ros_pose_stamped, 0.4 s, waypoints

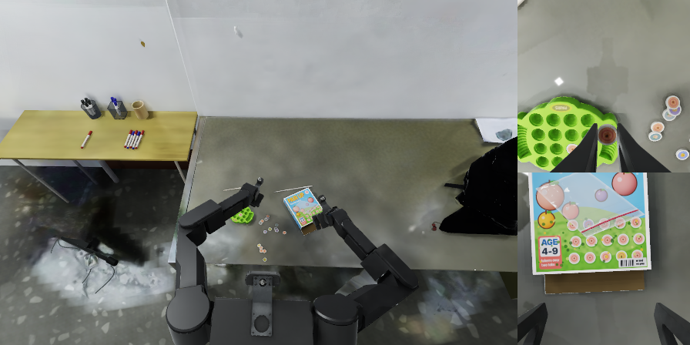R 483 -269 112, 38 19 -90, 43 -90 -1, 85. L 574 65 82, 16 -6 -99, -43 -90 -2, 15. Camera -82 -12 1330, 56 4 -83, 4 -100 -2
right_pose: {position: {x: 0.4829, y: -0.2686, z: 0.1122}, orientation: {x: -0.952, y: -0.213, z: -0.212, w: 0.053}}
right_gripper: {position: 0.0851}
left_pose: {position: {x: 0.5738, y: 0.0645, z: 0.0821}, orientation: {x: 0.972, y: -0.219, z: 0.086, w: 0.010}}
left_gripper: {position: 0.0152}

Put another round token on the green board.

right_pose: {position: {x: 0.4830, y: -0.2688, z: 0.1121}, orientation: {x: -0.952, y: -0.213, z: -0.212, w: 0.052}}
right_gripper: {position: 0.0860}
left_pose: {position: {x: 0.5643, y: 0.1404, z: 0.0794}, orientation: {x: 0.976, y: -0.218, z: 0.002, w: 0.000}}
left_gripper: {position: 0.0000}
